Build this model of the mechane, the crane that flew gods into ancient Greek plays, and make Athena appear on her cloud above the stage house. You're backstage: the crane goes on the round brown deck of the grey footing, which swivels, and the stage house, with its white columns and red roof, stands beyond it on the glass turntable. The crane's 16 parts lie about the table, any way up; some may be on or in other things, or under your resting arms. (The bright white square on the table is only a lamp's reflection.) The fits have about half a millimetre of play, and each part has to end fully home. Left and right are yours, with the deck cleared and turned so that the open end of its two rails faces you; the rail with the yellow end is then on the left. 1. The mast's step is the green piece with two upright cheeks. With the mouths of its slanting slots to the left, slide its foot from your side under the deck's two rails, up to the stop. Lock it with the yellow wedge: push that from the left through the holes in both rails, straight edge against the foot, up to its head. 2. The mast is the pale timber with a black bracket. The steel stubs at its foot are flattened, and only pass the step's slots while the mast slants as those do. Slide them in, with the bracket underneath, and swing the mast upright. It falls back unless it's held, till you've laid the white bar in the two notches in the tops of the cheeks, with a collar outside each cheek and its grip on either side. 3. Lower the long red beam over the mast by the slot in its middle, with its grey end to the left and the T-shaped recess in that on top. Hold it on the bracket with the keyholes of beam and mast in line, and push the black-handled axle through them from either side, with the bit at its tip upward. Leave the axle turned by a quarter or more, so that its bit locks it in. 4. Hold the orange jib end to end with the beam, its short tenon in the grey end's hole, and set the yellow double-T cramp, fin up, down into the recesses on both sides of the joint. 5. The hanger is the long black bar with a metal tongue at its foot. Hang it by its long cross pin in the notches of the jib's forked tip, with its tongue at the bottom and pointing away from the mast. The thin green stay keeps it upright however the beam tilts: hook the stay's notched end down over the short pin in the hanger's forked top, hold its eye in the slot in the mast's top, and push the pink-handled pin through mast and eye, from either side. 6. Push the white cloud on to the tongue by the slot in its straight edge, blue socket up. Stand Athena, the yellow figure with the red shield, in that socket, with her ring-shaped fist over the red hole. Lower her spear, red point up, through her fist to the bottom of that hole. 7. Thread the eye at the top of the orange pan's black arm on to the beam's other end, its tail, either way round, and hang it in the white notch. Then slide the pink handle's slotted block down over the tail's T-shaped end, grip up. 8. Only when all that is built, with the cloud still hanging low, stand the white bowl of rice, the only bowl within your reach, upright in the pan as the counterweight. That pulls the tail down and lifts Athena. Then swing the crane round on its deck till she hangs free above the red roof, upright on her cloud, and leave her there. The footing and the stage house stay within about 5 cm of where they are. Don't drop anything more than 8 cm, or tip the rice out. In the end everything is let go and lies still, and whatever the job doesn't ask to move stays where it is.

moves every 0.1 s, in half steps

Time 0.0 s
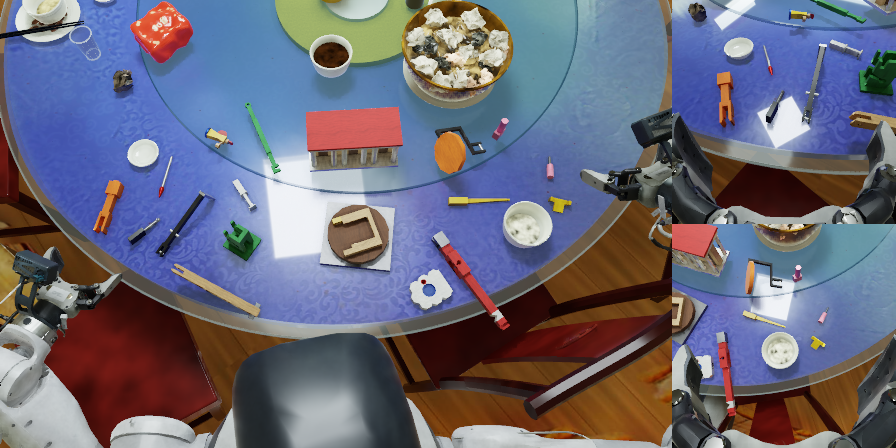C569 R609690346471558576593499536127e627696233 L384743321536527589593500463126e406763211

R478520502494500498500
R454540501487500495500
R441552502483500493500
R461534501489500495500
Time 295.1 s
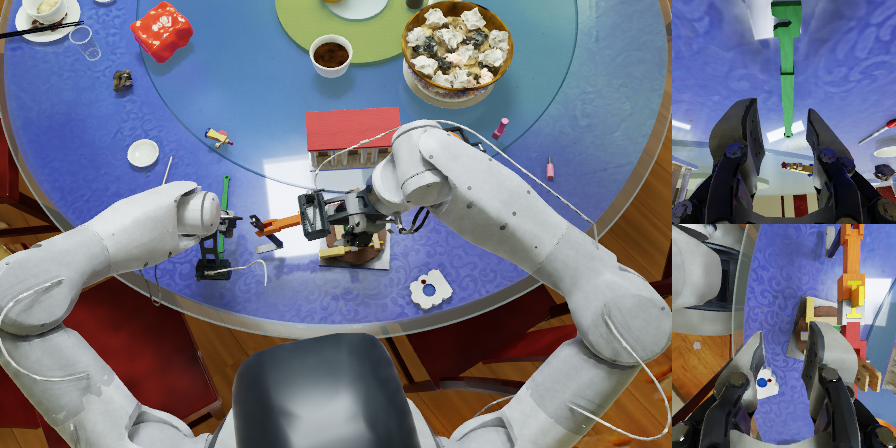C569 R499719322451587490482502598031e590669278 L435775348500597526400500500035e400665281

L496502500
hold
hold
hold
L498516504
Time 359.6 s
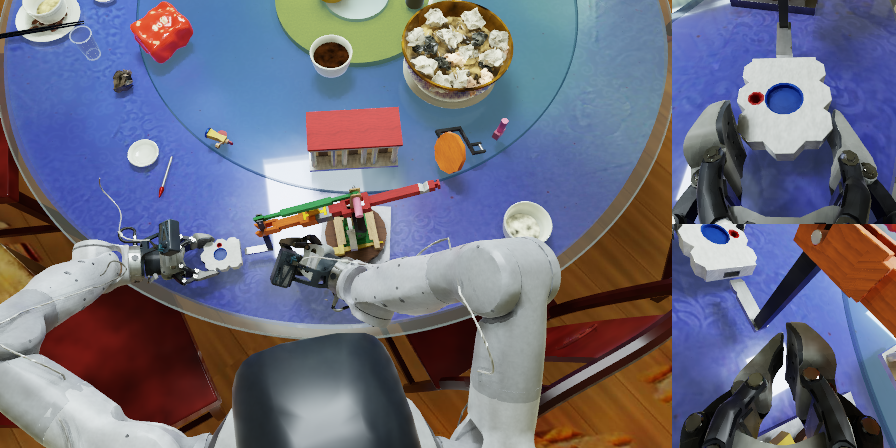C569 R470766335423535553534453581000e557675292 L436777331595526518519499402069e376699270

R490502503 L508500501
R490502503 L510498502
R492502503 L510498502
R490504504499502502500 L510498502
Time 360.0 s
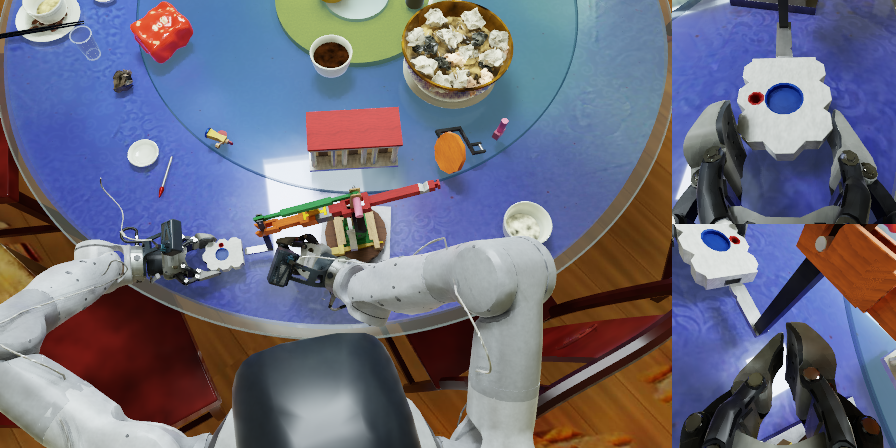C569 R468767336423535553535453581000e556676293 L437777331595526518519499402069e376699270

R492502503 L510498502
R490504503 L510498502
R490504504 L510498502
R492502503 L508498501
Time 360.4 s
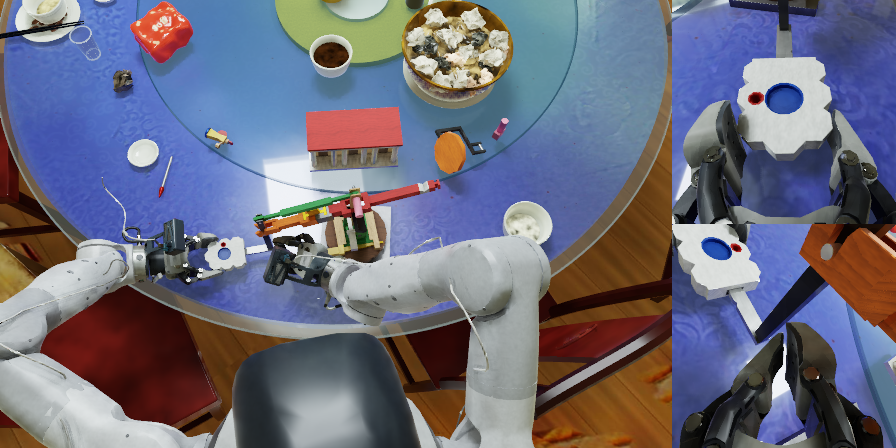C569 R466767337423534553535453581000e555677293 L438777331595526518519499402069e376699270

L512496503
L516498504
L518496503
L513498501
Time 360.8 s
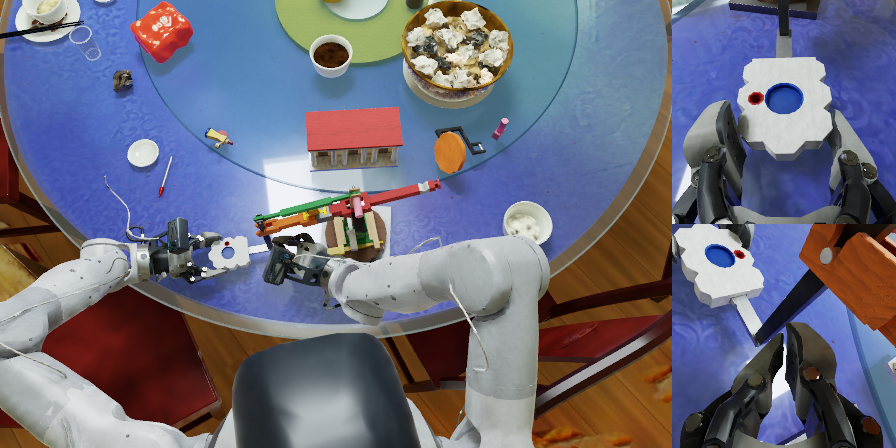C569 R466767337423534553535453581000e555677293 L440777332595526518519499402069e376699271

L511498500
L514498503
L516498502
L513498501
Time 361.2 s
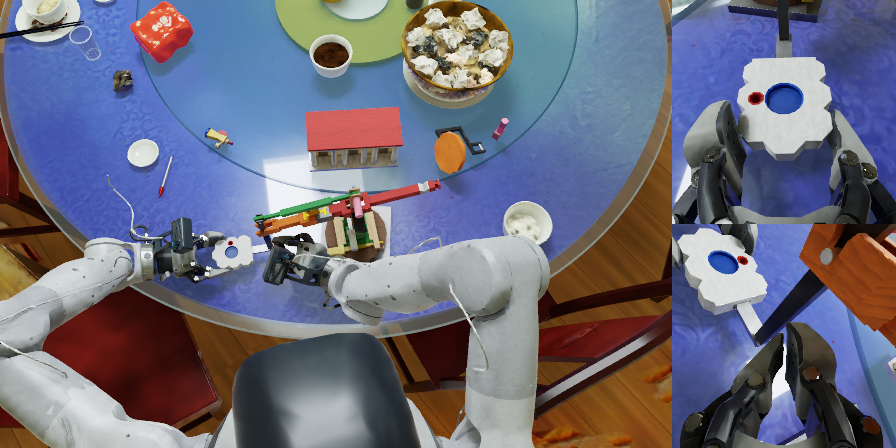C569 R466767337423534553535453581000e555677293 L442777332595526518519499402069e377699271

L513498501
L514498503
L516498502
L512498503
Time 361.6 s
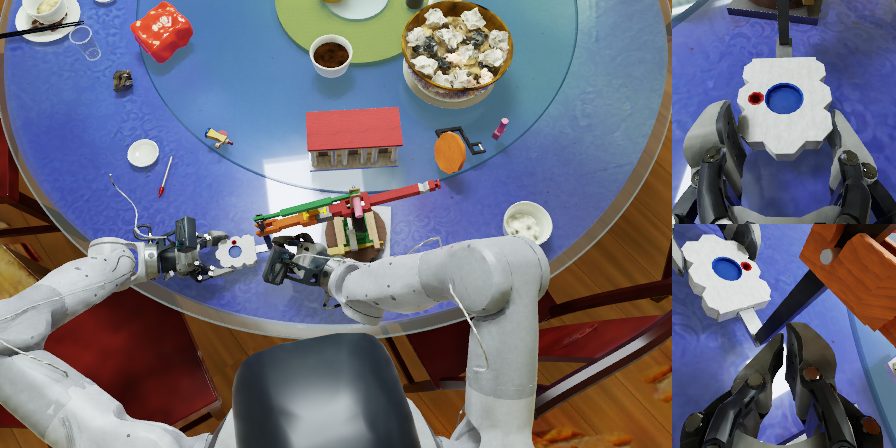C569 R466767337423534553535453581000e555677293 L444777333595526518519499402069e377699272

L513498501
L514498502
L516498502
L512498503
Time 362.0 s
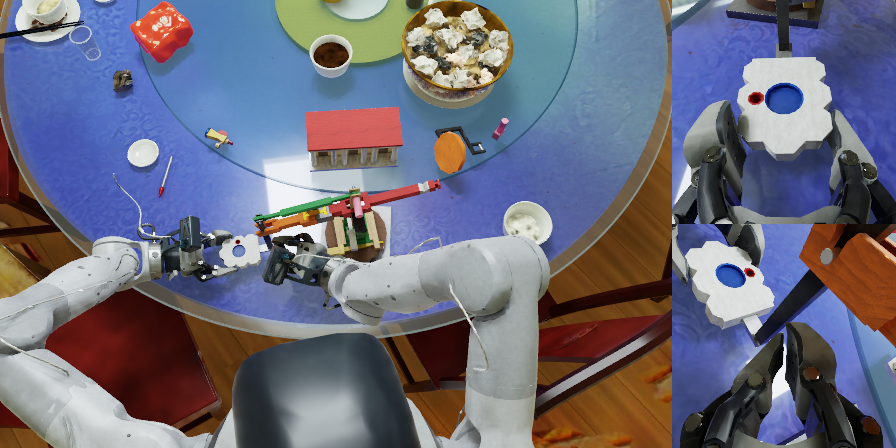C569 R466767337423534553535453581000e555677293 L446777333595526518519499402069e378699272

L512498503
L514498502
L516498502
L513498501
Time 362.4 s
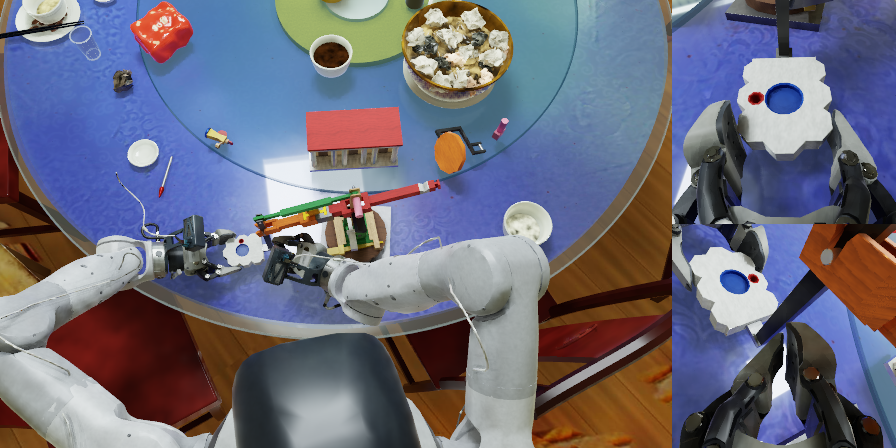C569 R466767337423534553535453581000e555677293 L448777333595526518519499402069e378699273

L513498501
L514498502
L518498503
L514498502
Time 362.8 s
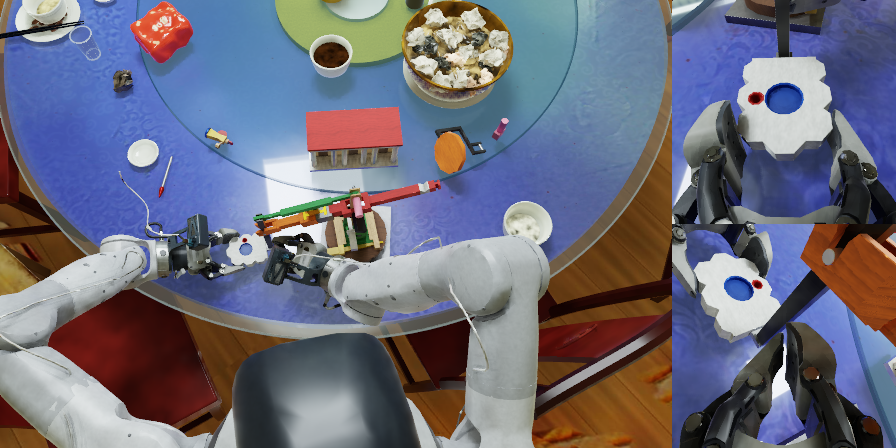C569 R466767337423534553535453581000e555677293 L450777334595526518519499402069e379699274

L509498499
L504498500
hold
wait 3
L503500499499500497516
